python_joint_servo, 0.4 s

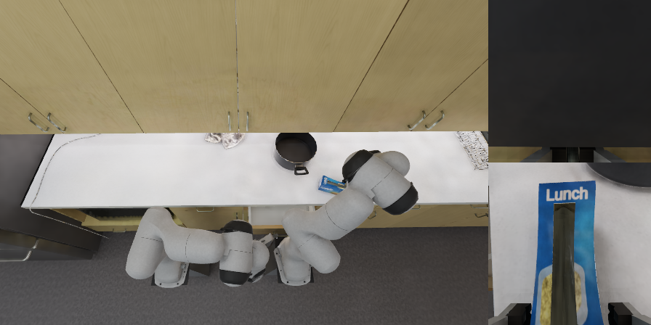R joints -56 23 6 -135 32 140 -103, 324 -607 50, 15 42 -90, 94 -33 0, 58. L joints -99 71 5 -117 144 87 -54, 98 -236 -116, 49 -87 -1, -1 0 -100, 8. Camera -160 -46 1230, 48 -1 -88, -1 -100 1
right.servo_j([-0.973, 0.397, 0.102, -2.363, 0.559, 2.435, -1.799])
right.gripper.move(0.058)
left.servo_j([-1.736, 1.234, 0.094, -2.040, 2.505, 1.524, -0.938])
left.gripper.move(0.008)

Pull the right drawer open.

right.gripper.move(0.018)
left.servo_j([-1.739, 1.224, 0.100, -2.051, 2.510, 1.520, -0.940])
left.gripper.move(0.040)
